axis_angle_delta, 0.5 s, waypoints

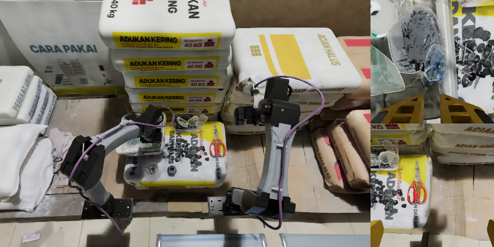R 273 -316 381, 47 -1 -88, 0 -100 2, 93. L 299 69 133, 17 -19 -97, -9 -98 18, 10. Camera -113 -43 1036, 48 -3 -88, -2 -100 2

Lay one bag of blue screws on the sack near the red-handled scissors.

right position: 0.0 0.0 0.0; rotation: 0.23 -0.36 0.90 0.1
left position: 0.5 -1.0 -4.3; rotation: -0.84 -0.54 -0.08 5.2; gripper: 2.7
